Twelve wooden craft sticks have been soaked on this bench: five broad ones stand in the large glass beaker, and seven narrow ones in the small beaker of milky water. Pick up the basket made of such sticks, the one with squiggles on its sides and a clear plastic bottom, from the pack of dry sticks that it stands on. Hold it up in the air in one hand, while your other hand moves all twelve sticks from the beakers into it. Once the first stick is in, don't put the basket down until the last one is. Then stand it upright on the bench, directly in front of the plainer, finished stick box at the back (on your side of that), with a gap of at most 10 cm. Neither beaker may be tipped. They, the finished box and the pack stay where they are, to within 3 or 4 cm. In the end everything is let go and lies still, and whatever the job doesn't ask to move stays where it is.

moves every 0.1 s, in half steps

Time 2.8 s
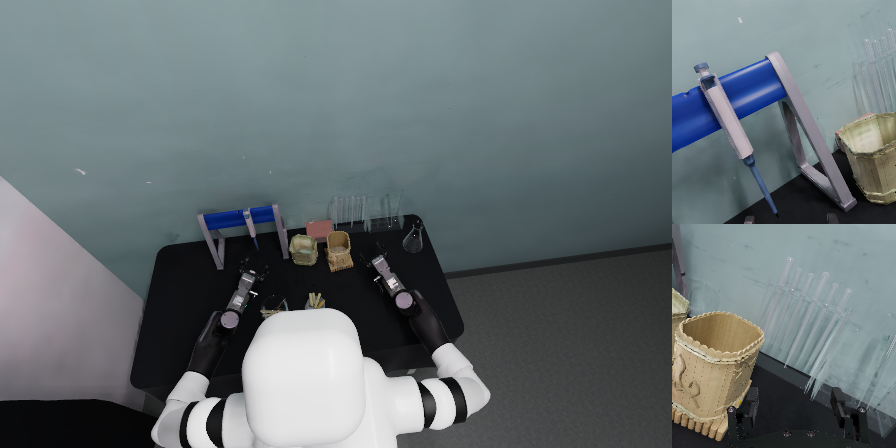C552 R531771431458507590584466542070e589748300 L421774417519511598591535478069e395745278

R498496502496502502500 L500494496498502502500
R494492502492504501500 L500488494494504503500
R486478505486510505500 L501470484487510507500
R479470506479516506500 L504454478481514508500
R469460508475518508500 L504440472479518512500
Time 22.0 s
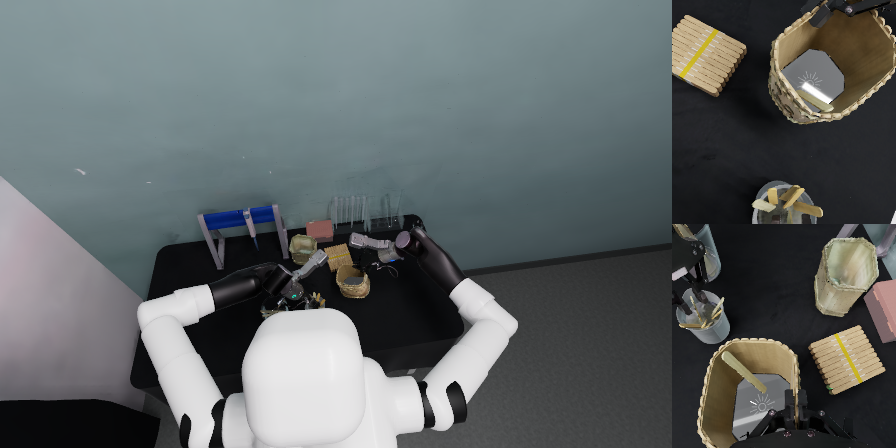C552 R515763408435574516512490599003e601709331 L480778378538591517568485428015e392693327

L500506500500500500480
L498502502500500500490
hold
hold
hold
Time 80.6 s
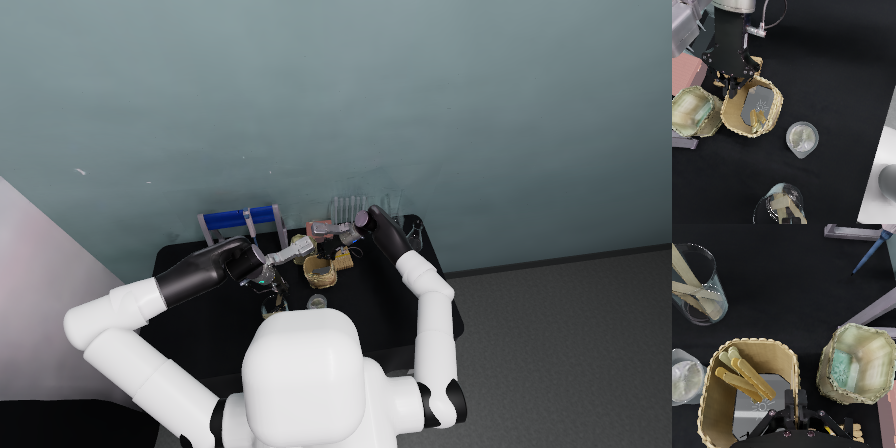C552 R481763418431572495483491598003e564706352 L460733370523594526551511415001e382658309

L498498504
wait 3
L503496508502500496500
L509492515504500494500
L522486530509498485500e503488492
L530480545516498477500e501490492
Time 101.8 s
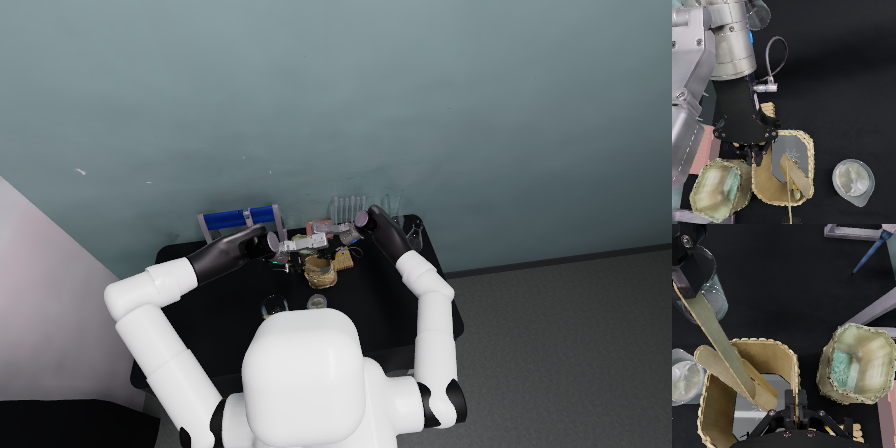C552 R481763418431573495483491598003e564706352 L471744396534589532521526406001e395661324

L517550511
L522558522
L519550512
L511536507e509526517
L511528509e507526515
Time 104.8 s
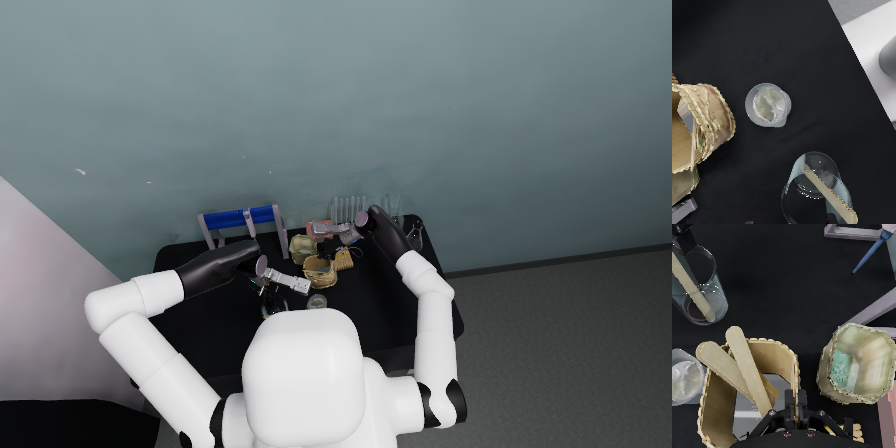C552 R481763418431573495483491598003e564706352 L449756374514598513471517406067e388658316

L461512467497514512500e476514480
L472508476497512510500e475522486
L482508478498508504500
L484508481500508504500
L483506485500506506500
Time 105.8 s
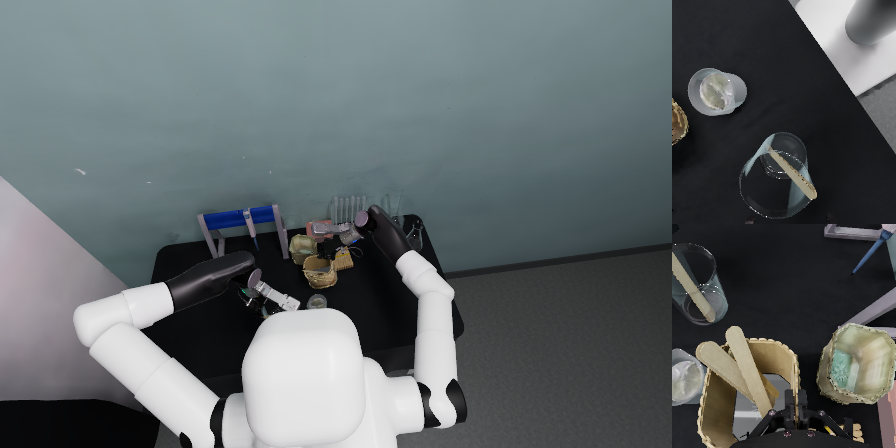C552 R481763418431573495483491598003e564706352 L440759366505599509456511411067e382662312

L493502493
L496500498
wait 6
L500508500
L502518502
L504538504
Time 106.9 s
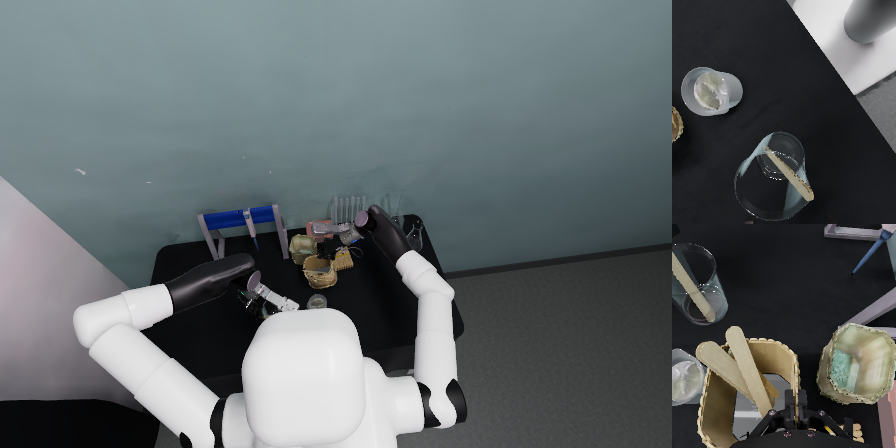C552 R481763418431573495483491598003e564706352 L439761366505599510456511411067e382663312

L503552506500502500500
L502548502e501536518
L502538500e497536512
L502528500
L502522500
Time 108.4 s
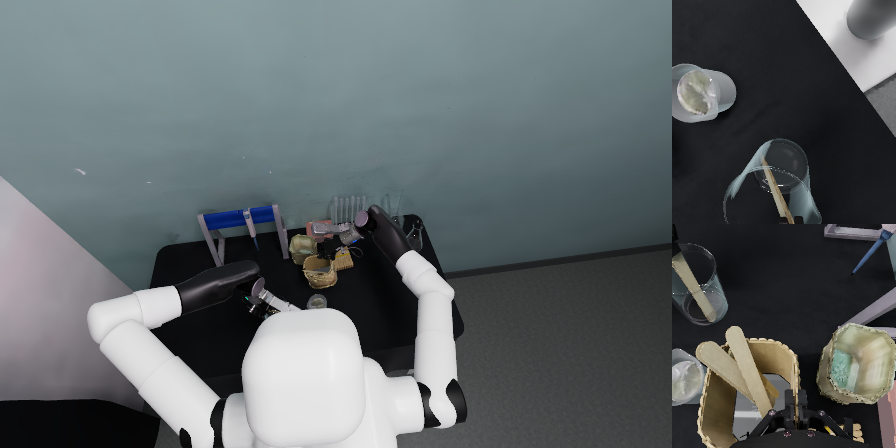C552 R481763418431573495483491598003e564706352 L440772367505599510455511411006e383670315

L500502500500500500495
L498492498
L494482496502500498495
L489462491507500493495e466504455
L485448489511500491496e455506436
L483428487515500485496
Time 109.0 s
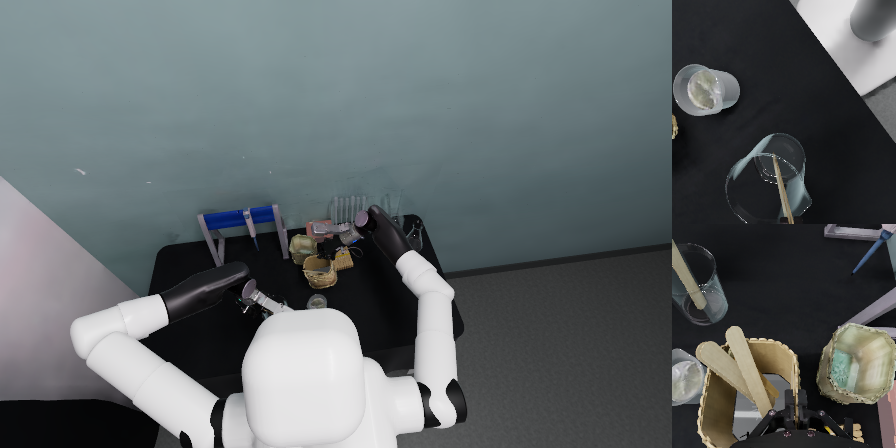C552 R481763418431573495483491598003e564706352 L437766365508599513455515412005e377670308

L479412484517500483496
L473402484520498482497
L473400484520500482497
L475408484522500480497
L477414486524500480497
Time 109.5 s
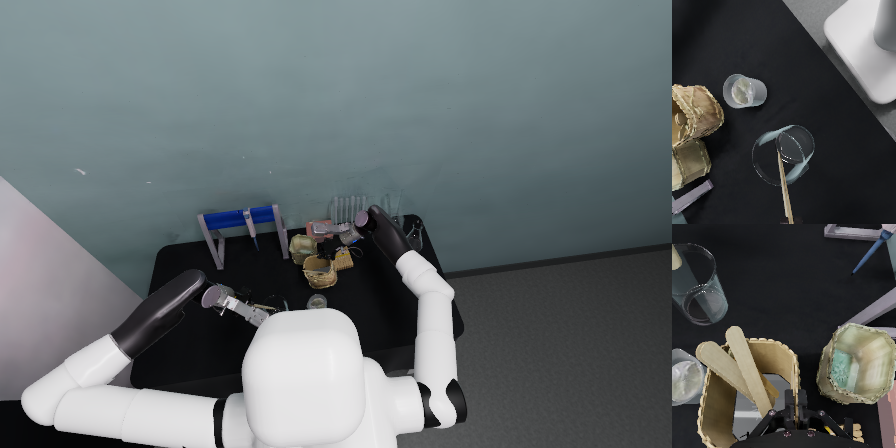C552 R481763418431573495483491598003e564706352 L431742359525592529458537417004e366677280

L487450493513498487497
L496480502506498495497
L500496500
L500496500
L502496502
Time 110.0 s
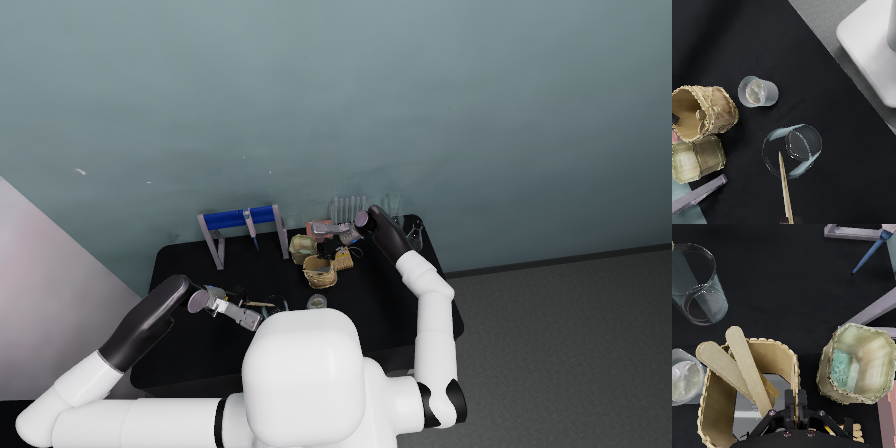C552 R481763418431573495483491598003e564706352 L430738358529590533461542418004e365681272

L502496502
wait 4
L509494509500500502497
L517488517
L531478533500498504497
L541472543500496506497
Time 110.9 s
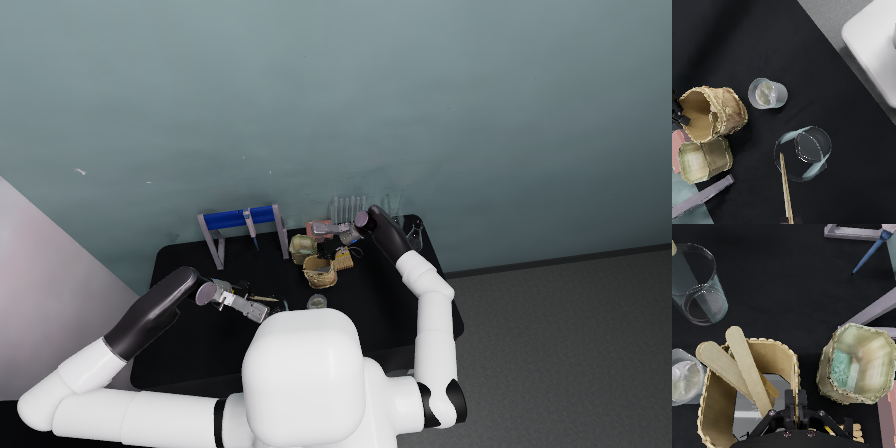C552 R481763418431573495483491598003e564706352 L435734363527590533462542418004e367675280

L541474541499498508497
L541474541500498506497
L545472544500498506497
Re500486504 L546470548501498508497
Re500484504 L533482535
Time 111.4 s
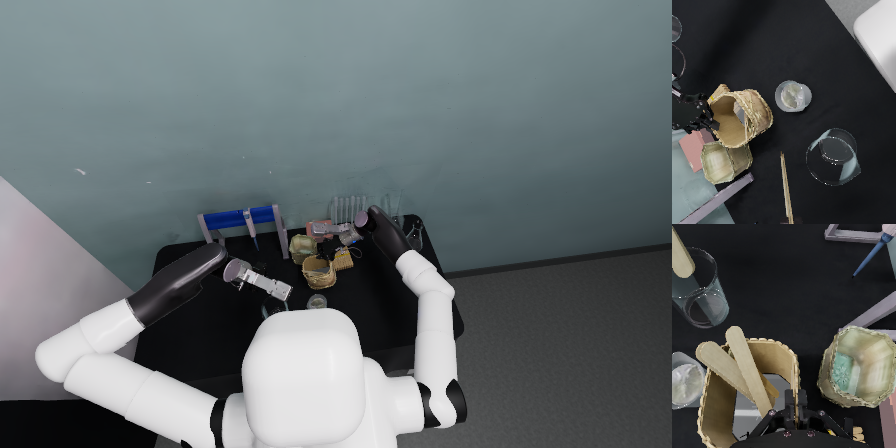C552 R481763417431572494483492598003e564705352 L445727374521592534461540417004e375662297

R506502502 L533482533500500504497
L541478541498498504497e546456552
L548472548500498506497e558450557
L531480537502498506497
L535492537502498504497
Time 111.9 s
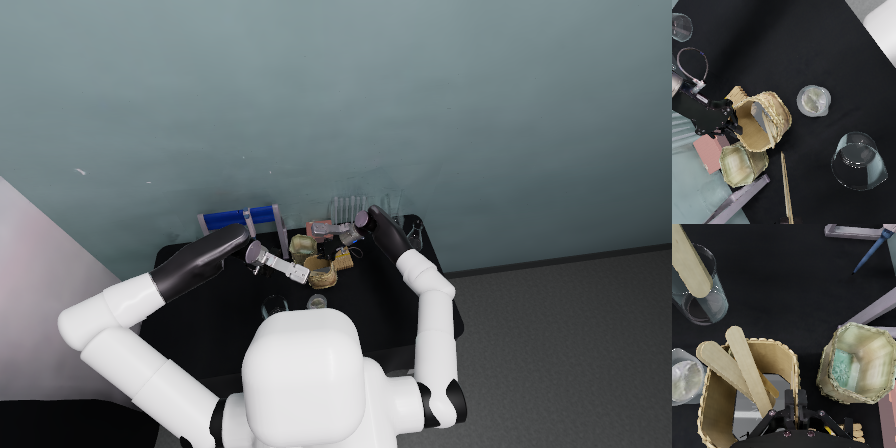C552 R481764418431573495483491598003e564704352 L455722383517592534461538416004e385654309

L544498548500496504497
L552500552500498506497
Re498486504 L531502533
Re498486504 L524528522
R504500502 L524552524
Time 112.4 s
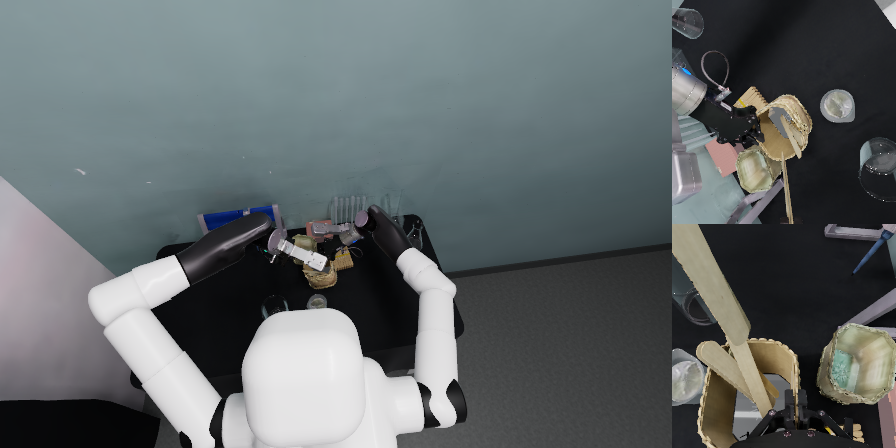C552 R481763418431573495483491598003e565703352 L464724393515592535462538416004e395652319

L528568524
L517550517
L515550515
L520558522
L522574522
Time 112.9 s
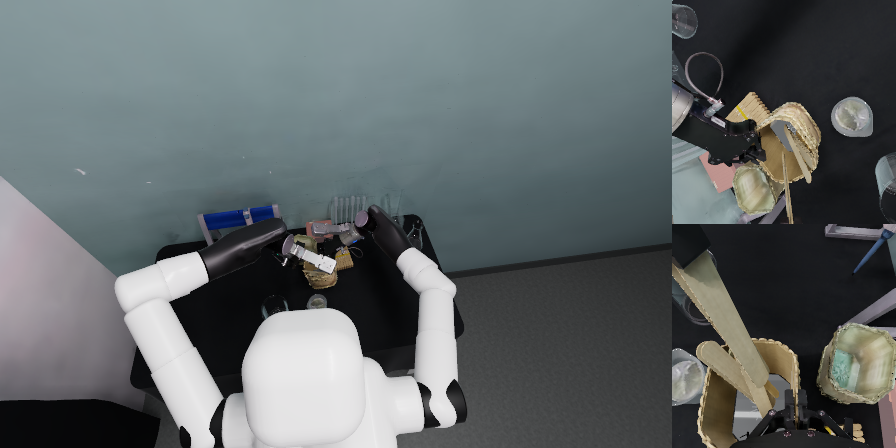C552 R481764418431573495483491598003e565702353 L470738398515592535462538416004e401658327

L515554513
L515552513
L520558522
Re498488502 L515552513
Re498486504 L509540509
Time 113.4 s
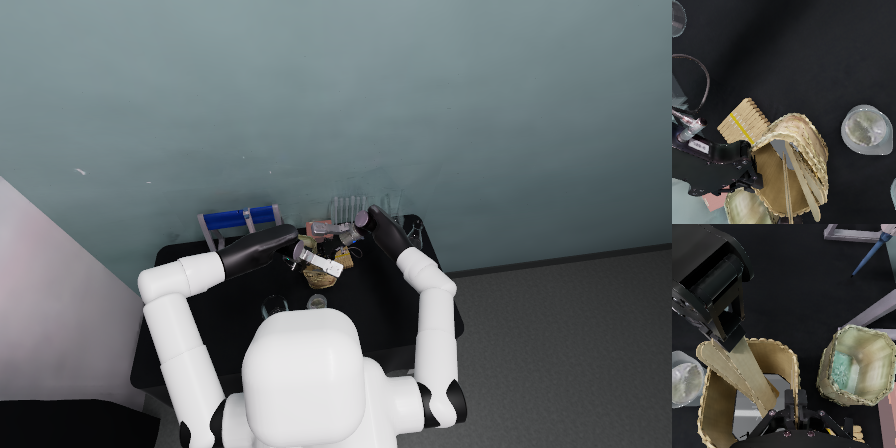C552 R481763418431572495484492598003e565702353 L474749402515593534462537416004e406664332

R504502500 L509532511
L506524504
L502510500
L498502502500500500516
L498502502500500500516
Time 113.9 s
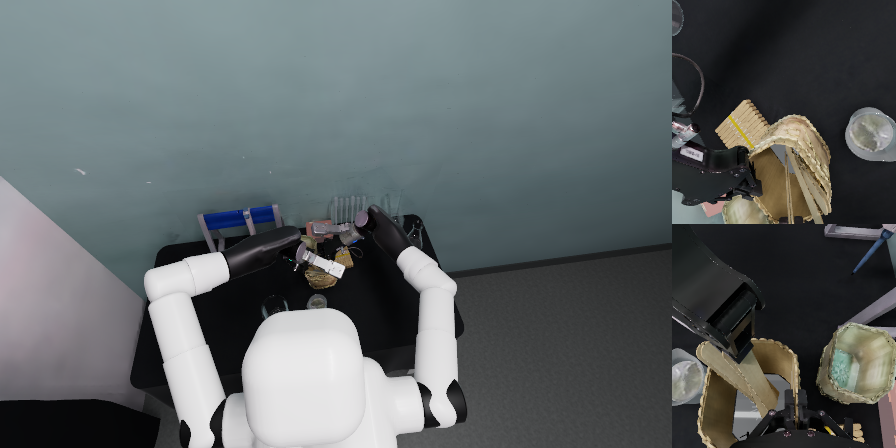C552 R481764418431573495483491598003e565701353 L475753403515593534462537416005e407666334

L498502502500500500513
hold
hold
hold
hold
L496492496
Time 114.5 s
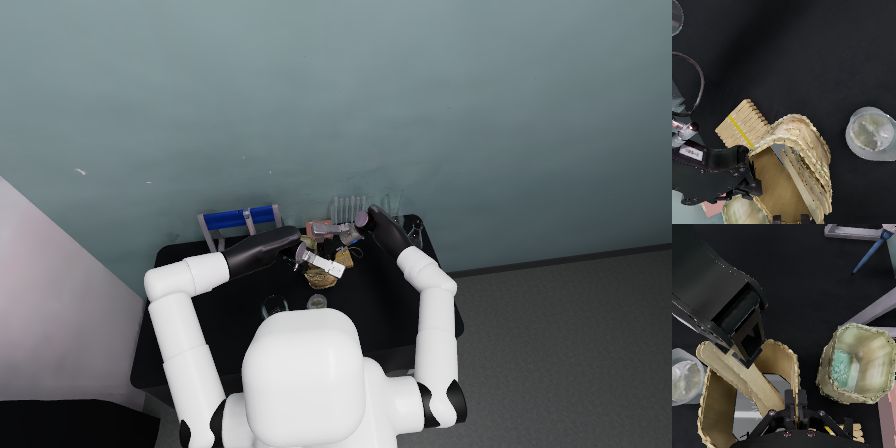C552 R481763418431573495483491598003e565701353 L475753403515593534462537416018e407666334

L495482492
L479462482500496498500
L466448473500492494500
L475460482500494494500
L467476481501492492500
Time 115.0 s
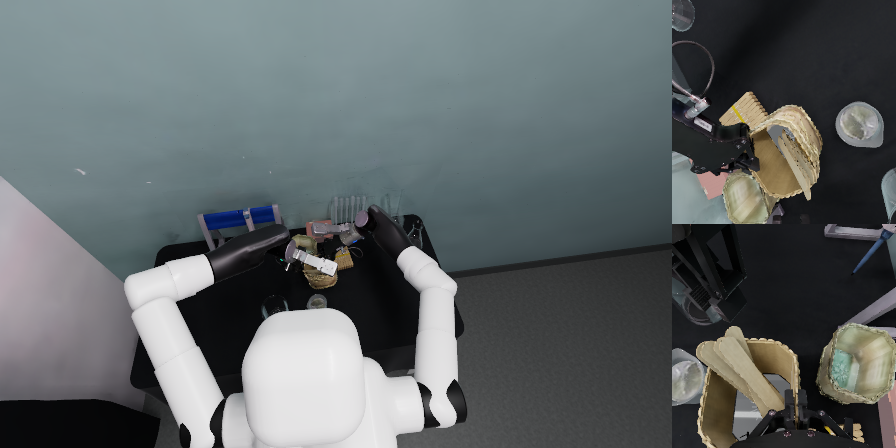C552 R481763418431573495483491598003e565701353 L469745399516592535466539414018e399663328

L450482472503488488500
L440480471503484484500
L438482471501484484500
Re496488502 L436484473503484484500
Re496488504 L438486473503484486500
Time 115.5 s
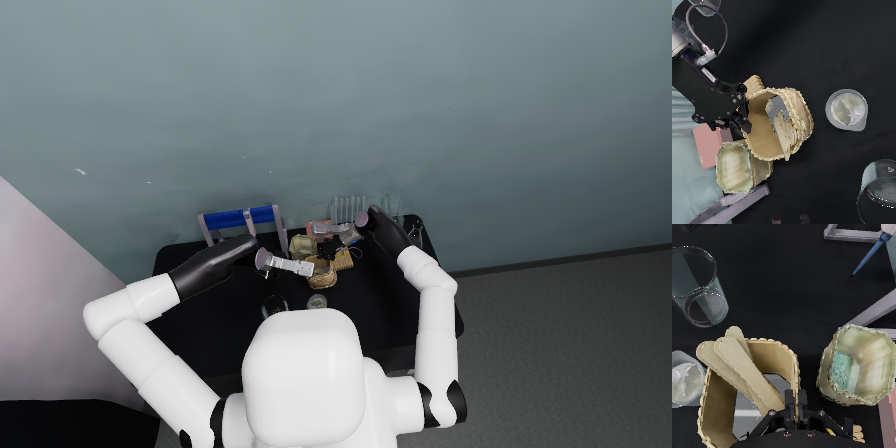C552 R481763418431572495484491598003e565700353 L454742392523589540483544412018e383666314

R500502502500502500498 L436490471501486486500
R492504501500504502498 L434490473503486484500e442536425
R492506497498506504498 L436492477503484486500e450540424
R486508497496514506498 L438494473501486486500
R480512500495520510498 L436494473501486486500
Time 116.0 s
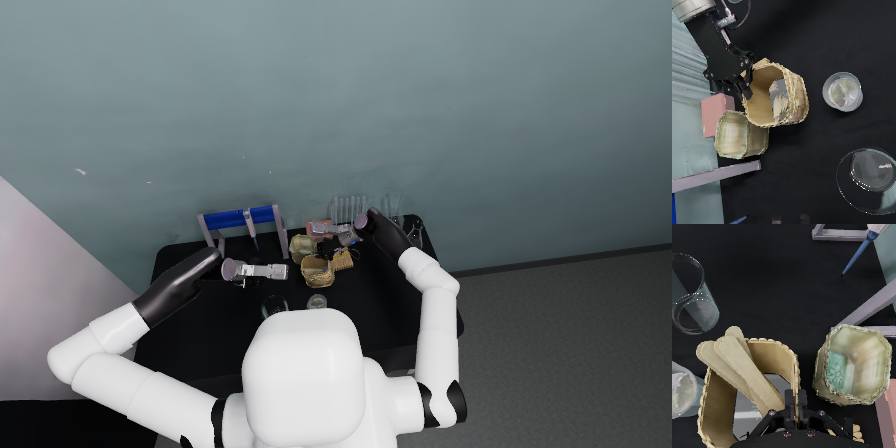C552 R479764419429570500492491599003e566701352 L438740386528585545500547412018e371673296

R478514496495518510498 L436494475503486486500
R489512493496510506498 L463496485503492492500
R486512495496512506498 L471496488500494494500
R482516499495518508498 L471496488500494494500
R481518492495518508498 L467496487501492492500
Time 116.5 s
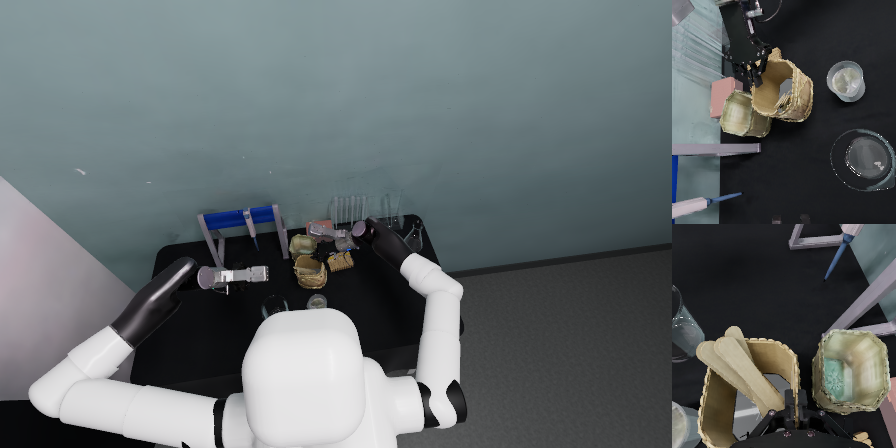C552 R475766419426566508504493600003e570704351 L429739383530582549509548413018e367678284

R485516493495514508498 L475496488500494494500
R491510493498506506498 L487498493
R497516494498506504498 L498498498
R496518496498508504498
R497522494496508504498
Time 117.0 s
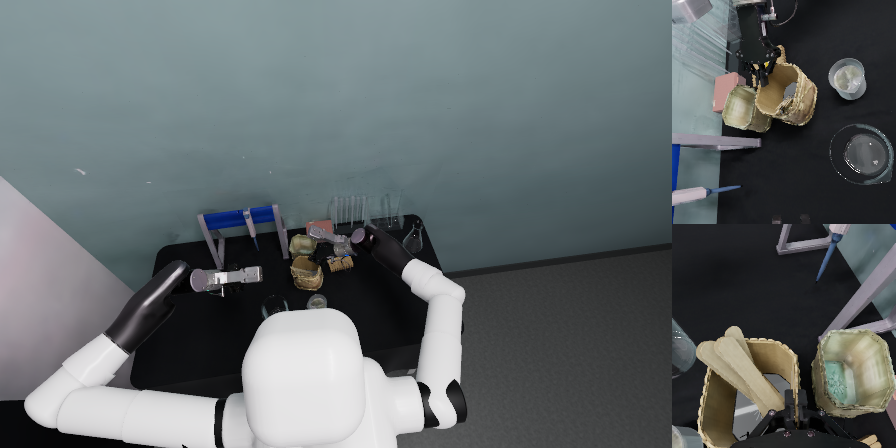C552 R473768419424563514513494599003e572707350 L425739381531581550513548413018e366680280

R495520494496506502498
R497520494496506502498
R494520496496506504498
R497516494496504504498
R498508496
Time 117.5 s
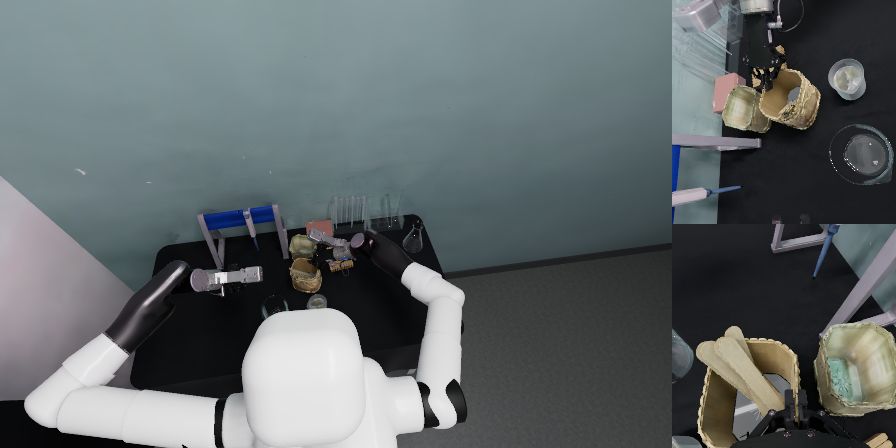C552 R472772418423562517518496598003e572710349 L425738381531581550513548413018e366680280

R498504498
R498504498
R498504496
R498504496
R500504498
hold
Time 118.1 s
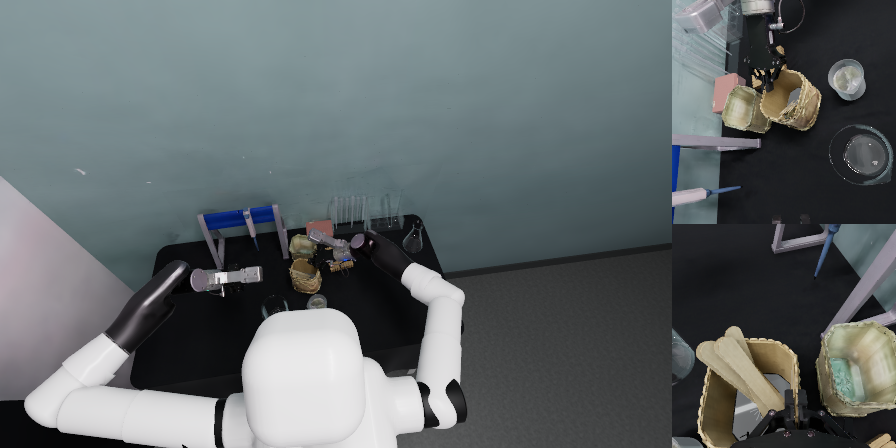C552 R472773418423561517518497598003e572710349 L425738381531581550513548413018e366680280

hold
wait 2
R500508500
R500518500
R500528498
R502530498
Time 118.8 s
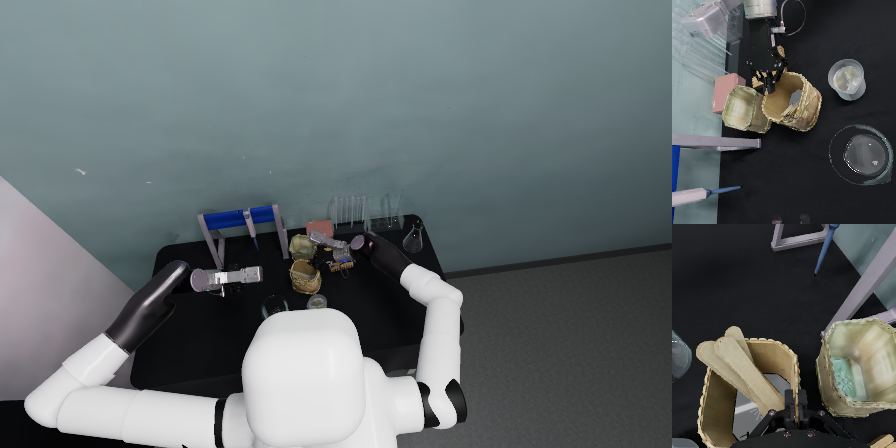C552 R472775418423561517518497598003e571711349 L425738381531581550513548413018e366680280

R502526498
R500522498
R500514496
R500508496
R502508496500500498522
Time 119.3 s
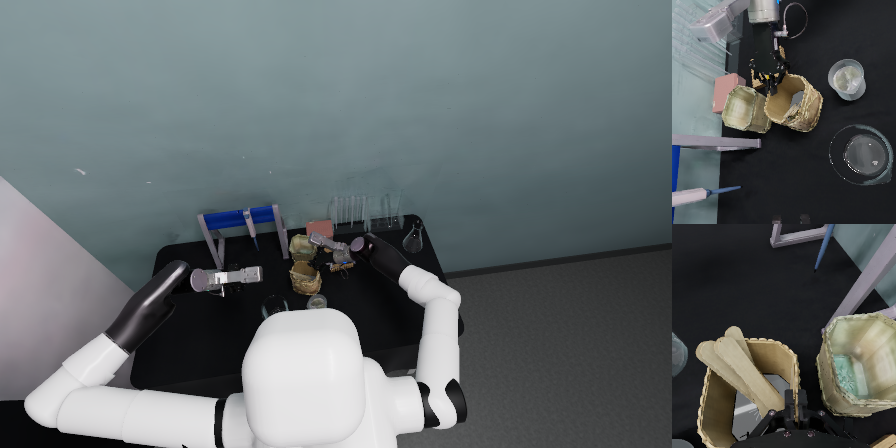C552 R472778419423561517519496598005e570712349 L425738381531581550513548413018e366680280

R502508496500500498522
R502508494498500498517
R502508496498500498505
R500504498
R500502498
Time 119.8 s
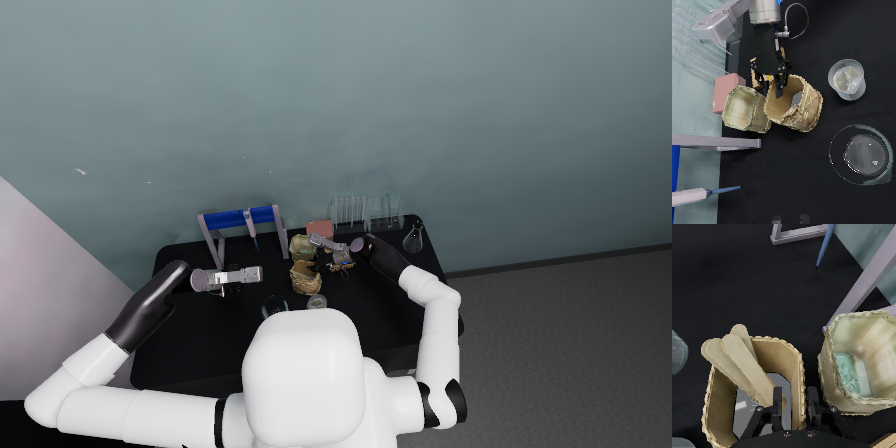C552 R472778418423562517519496598024e570712349 L425738381531581550513548413018e366680280

hold
R504494498
R508484499
R518460499
R524438498
R547432496
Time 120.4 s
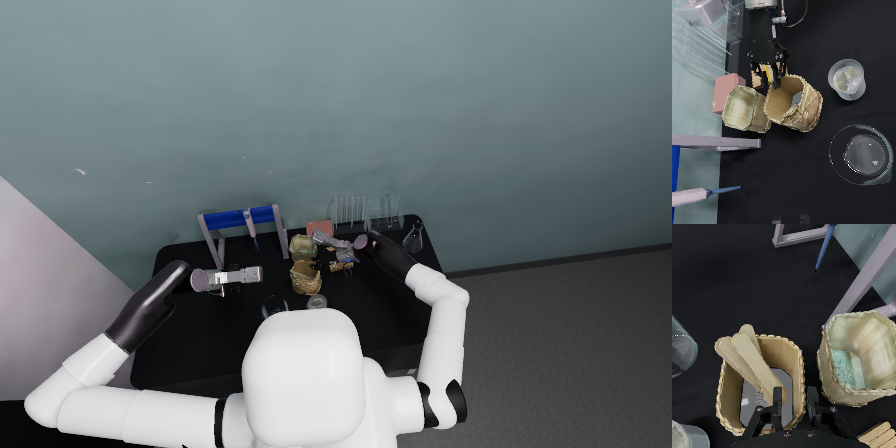C552 R476771417423562516518497598024e576709347 L425738381531581550513548413018e366680280

R565436489
R571450492
R557460493
R543470493
R535474495
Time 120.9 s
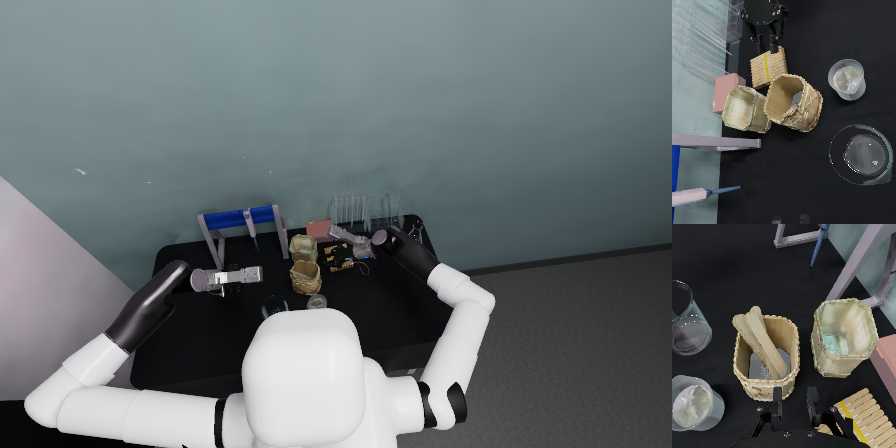C552 R489763414423562516518497598024e588704343 L425738381531581550513548413018e366680280

R520482498
R516486497e515504489
R514486497e515504489
R516488497
R514490497
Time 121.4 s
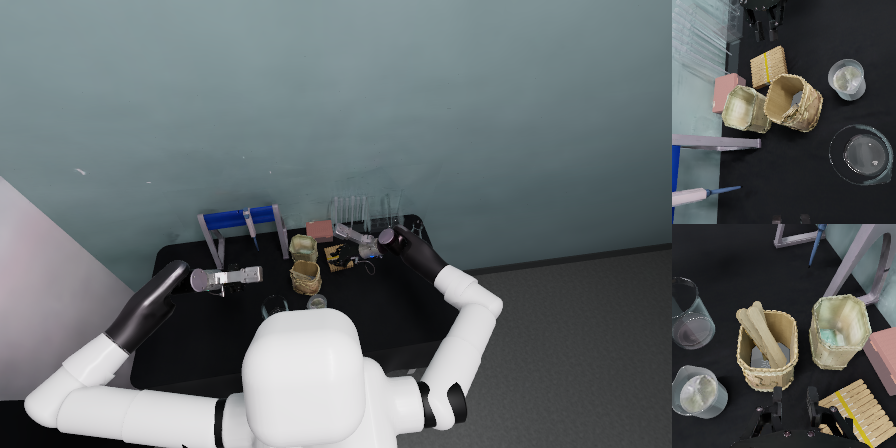C552 R494760413423562517519497598024e593703340 L425738381531581550513548413018e366680280

R514490497
R514488499
R512488499
R510490501
R504492500
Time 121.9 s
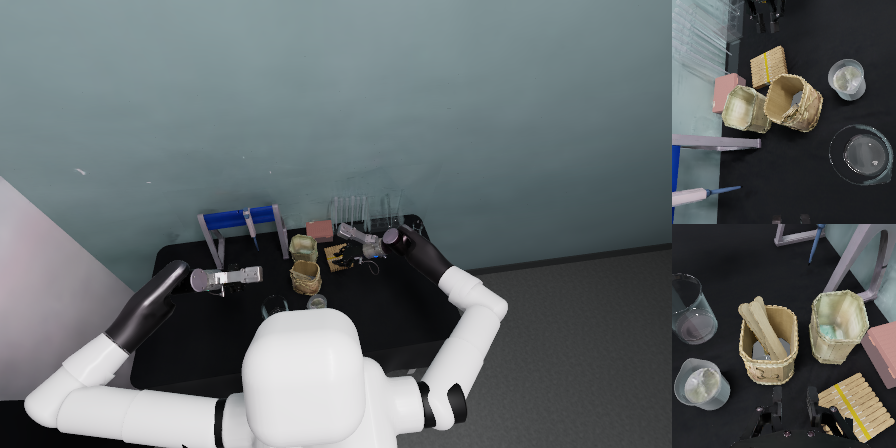C552 R497758412423562516519497598024e595702339 L425738381531581550513548413018e366680280

R500492502
R498494502
R500494502
R500494502
R500494502
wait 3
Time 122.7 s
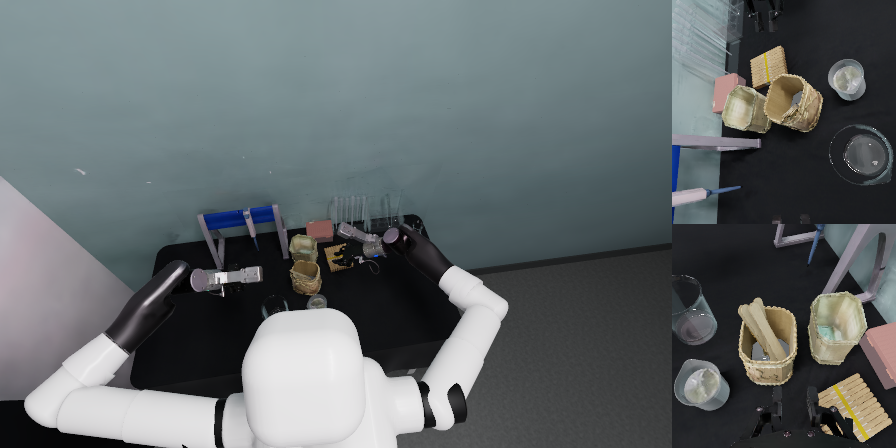C552 R497758413423562517519496598024e595702339 L425738381531581550513548413018e366680280

hold
hold
hold
hold
hold
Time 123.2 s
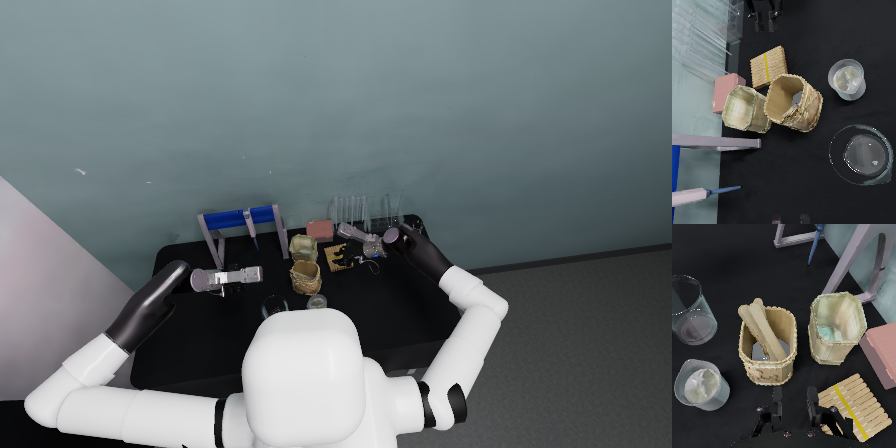C552 R497757413423562517519497598024e595702339 L425738381531581550513548413018e366680280

hold
hold
hold
hold
hold
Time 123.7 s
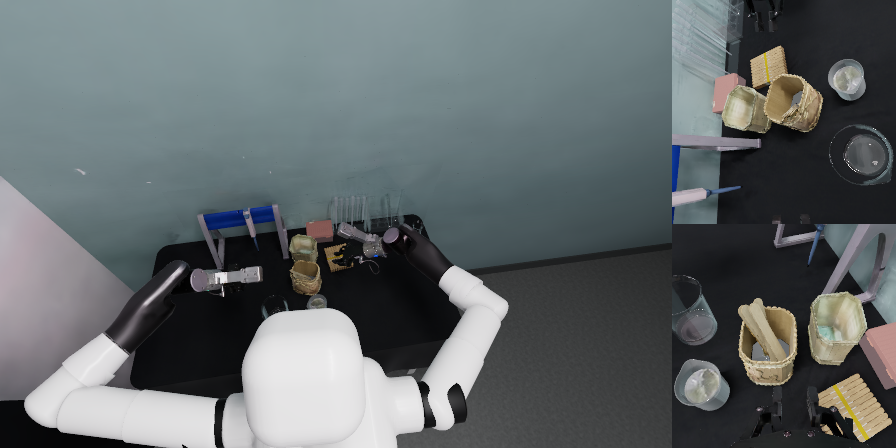C552 R497757413423562517519497598024e595702339 L425738381531581550513548413018e366680280

done
